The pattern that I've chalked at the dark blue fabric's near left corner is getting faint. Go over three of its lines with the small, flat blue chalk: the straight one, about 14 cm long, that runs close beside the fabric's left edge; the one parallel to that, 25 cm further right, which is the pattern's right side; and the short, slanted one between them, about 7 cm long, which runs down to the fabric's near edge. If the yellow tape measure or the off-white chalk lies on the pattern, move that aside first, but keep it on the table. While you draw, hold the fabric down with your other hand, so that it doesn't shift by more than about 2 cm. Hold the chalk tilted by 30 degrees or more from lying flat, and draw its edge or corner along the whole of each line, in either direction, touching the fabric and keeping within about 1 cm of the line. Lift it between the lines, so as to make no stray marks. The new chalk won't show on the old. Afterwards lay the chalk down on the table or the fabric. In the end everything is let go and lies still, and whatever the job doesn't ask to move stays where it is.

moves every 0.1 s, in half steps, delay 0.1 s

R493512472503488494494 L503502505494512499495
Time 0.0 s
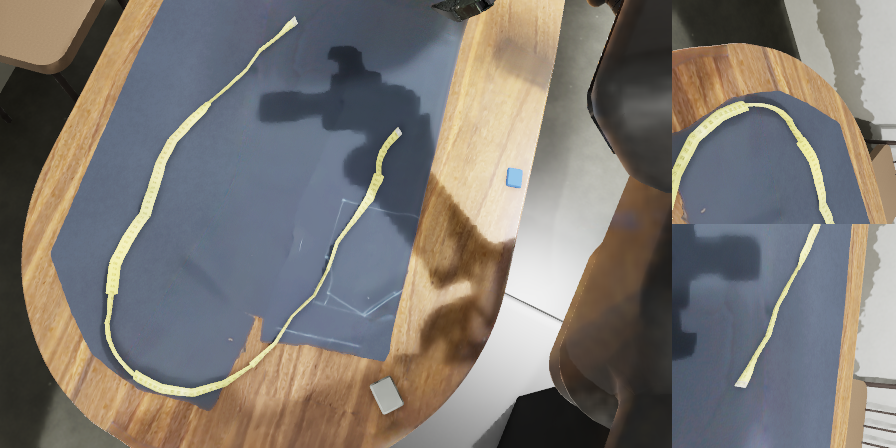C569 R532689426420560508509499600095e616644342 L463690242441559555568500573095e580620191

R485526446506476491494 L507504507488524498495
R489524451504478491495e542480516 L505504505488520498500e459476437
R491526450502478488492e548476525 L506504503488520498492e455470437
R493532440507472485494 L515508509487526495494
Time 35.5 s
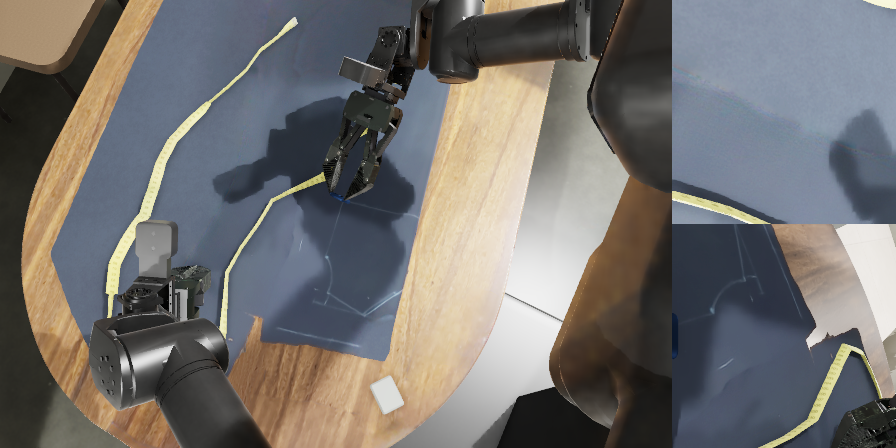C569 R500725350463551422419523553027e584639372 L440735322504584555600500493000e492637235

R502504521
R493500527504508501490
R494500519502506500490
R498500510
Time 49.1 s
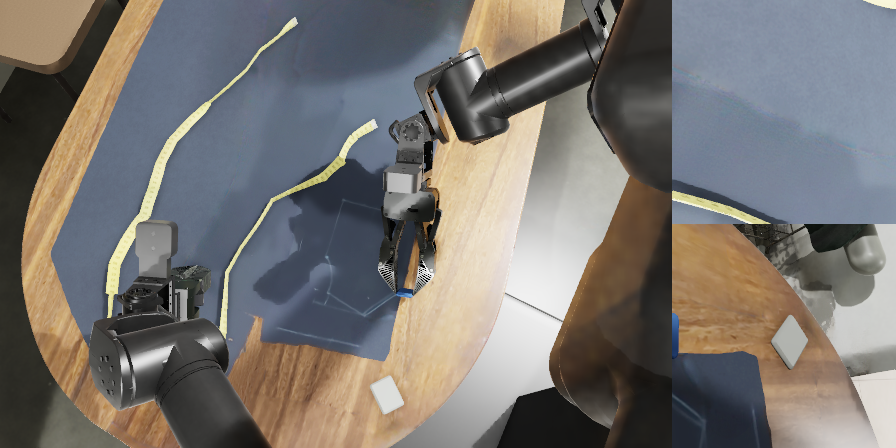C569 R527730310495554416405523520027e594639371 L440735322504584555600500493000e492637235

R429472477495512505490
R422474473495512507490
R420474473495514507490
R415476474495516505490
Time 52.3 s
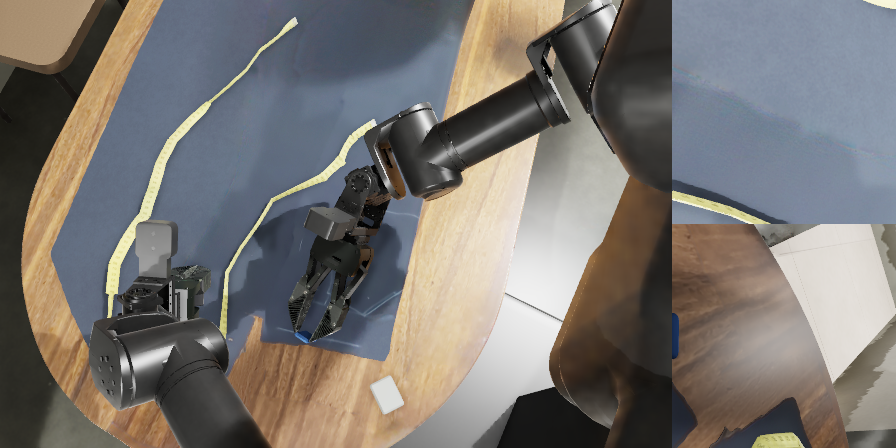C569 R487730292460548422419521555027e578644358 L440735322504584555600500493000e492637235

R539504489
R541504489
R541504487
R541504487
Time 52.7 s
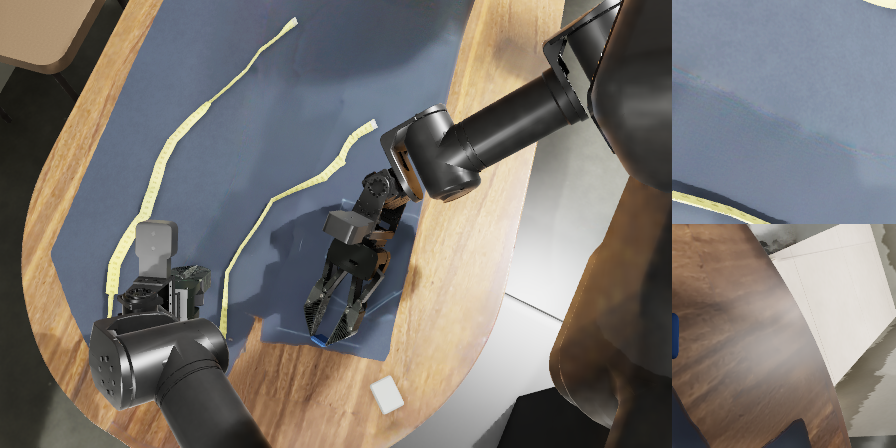C569 R494730291460548422419521555027e585644360 L440735322504584555600500493000e492637235

R541504487
R541504489
R541504489
R537504488
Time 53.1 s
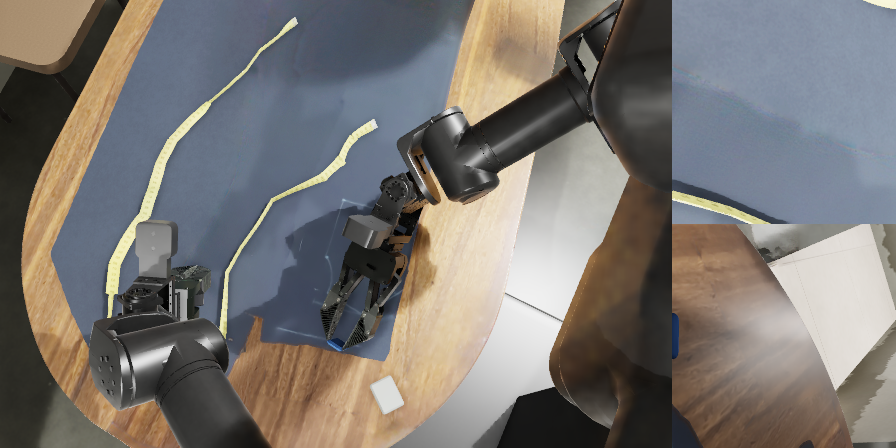C569 R500730289460548422419521555027e589644361 L440735322504584555600500493000e492637235

R528504491
R524504492
R524504492
R523504494
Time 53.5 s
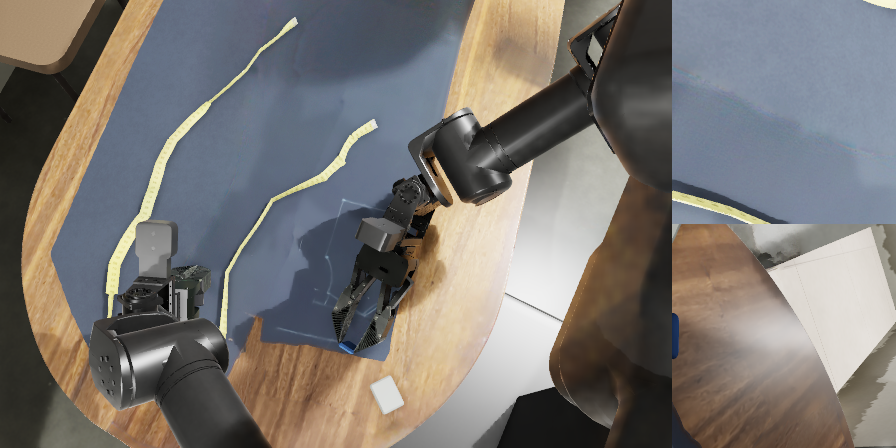C569 R504730288460548422419521555027e592644362 L440735322504584555600500493000e492637235

R521504494
R517504495
R518504493
R520504493
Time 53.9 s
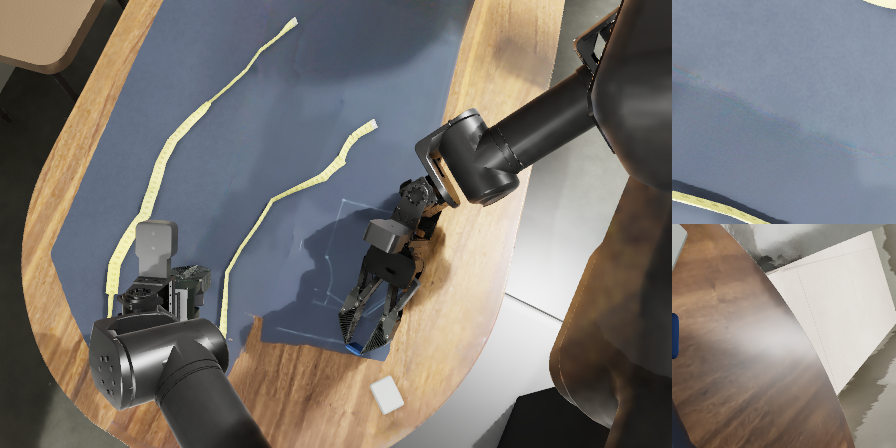C569 R506730288460548422419521555027e594643362 L440735322504584555600500493000e492637235

R517504495
R513504496
R509504496
R507504497
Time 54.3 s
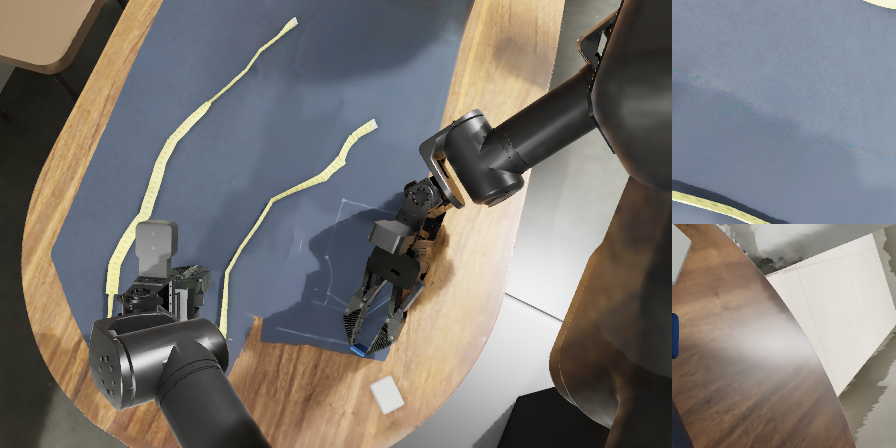C569 R508730288460548422419521555027e595643363 L440735322504584555600500493000e492637235

R507504497
R507502497
R505502497
R505502497
R505502497
R505502497
R505502497
R505502497
R505502497
R505502497
R505502497
R505482497
R505462497
R512458514511500494490 L502476498
R517460528526500491490 L502448498
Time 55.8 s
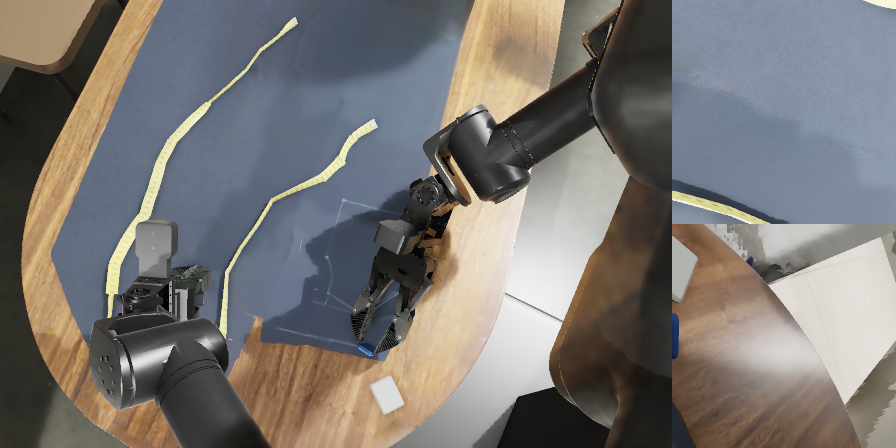C569 R512728289463554424420523556027e599641367 L442734321505584553600498494000e492637233

R526464535530498491490 L496428491504500503514
R533468532526496491490 L491422482503500505509
R517476519515496497490 L491452482501500504507
R500478510513498498490 L496458477504500503518
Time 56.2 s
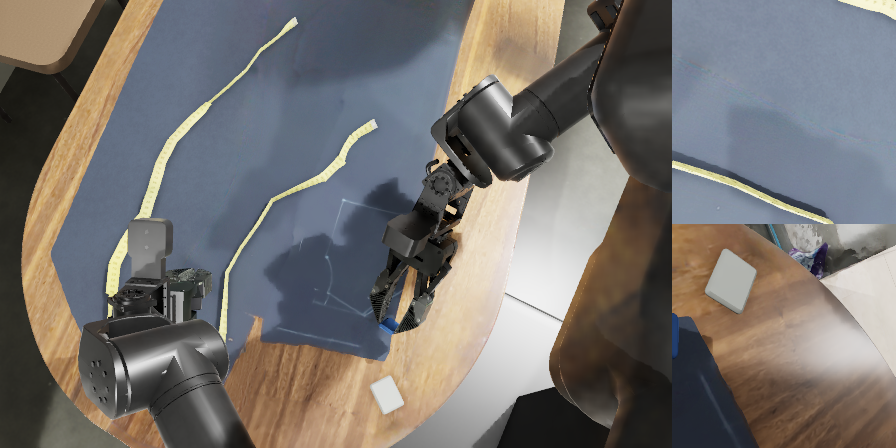C569 R519726296470570436421519558027e603636374 L442724318504585553600499493008e493637224

R504486513520500493490 L502456456502500500518
R501480508519498495490 L495456448502500502513
R501480508517496497490 L497454451503500505523
R504482511519498495490 L500454447502500502519
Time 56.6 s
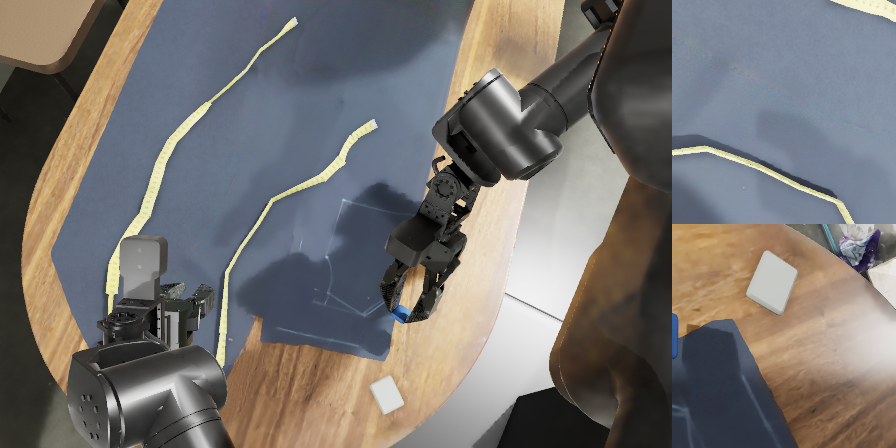C569 R524726301476582447422516560027e602635375 L444717309505584554600499493026e494635214

R502482509517498495490 L497456449502500502514
R503482505517496495490 L497454451501500504523
R504486511519498495490 L502454445502498502519
R501484504515498497490 L499456451502498502514
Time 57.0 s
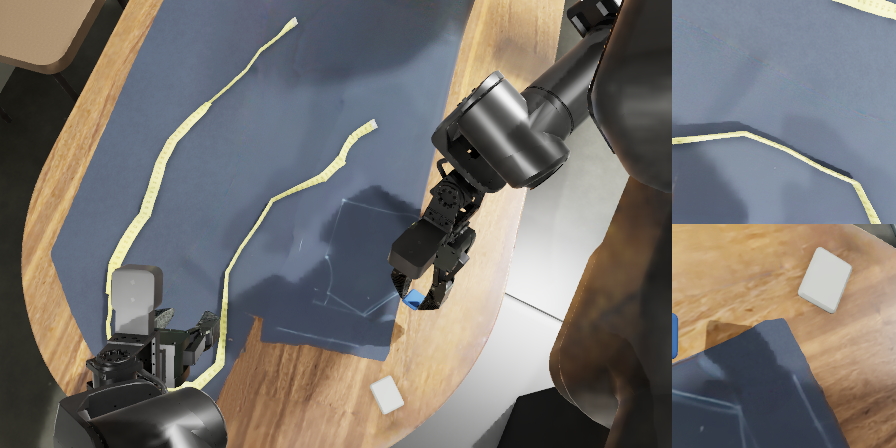C569 R529726307483591462422512562027e598636375 L446709297505584554600499493051e496631203

R506488509521496494490 L495474475501500504505
R511490516528496491490 L492486497
R510490510526496491490 L493490505
R510498514520494493490 L491488506
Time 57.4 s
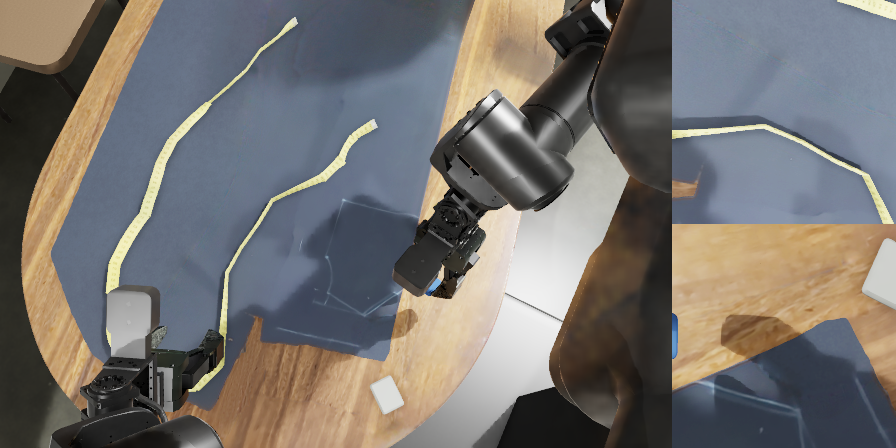C569 R536727313493598481422506563027e592639372 L446707292505584553600498493060e497629197

R498494500513496496490 L491486506
R502504511520500493490e375468528 L491490504
R494506521528500493490e372474513 L493494503
R494506523528500491490e383480497 L496496501
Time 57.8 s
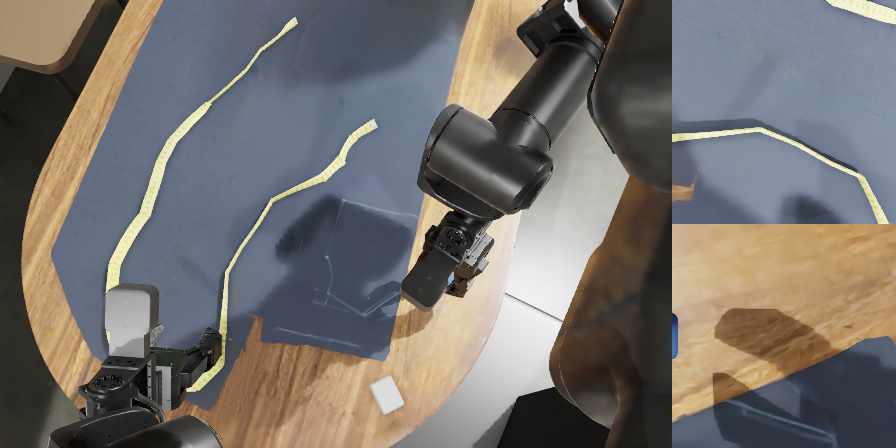C569 R541730315499600492421504561027e580638372 L446705292504584554600500493060e497629197

R490502523523500494490e406484491
R481504515514500499490e431482498
R475510504
R482510497
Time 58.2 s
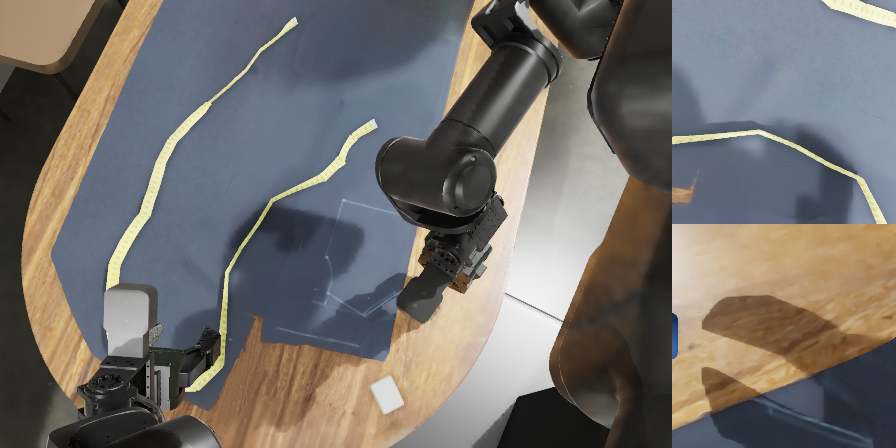C569 R542732319503600503421501561027e569636372 L445705292504584554600500493060e497629197

R487506492
R486504489e466482508
R486504487e460478509
R480504500
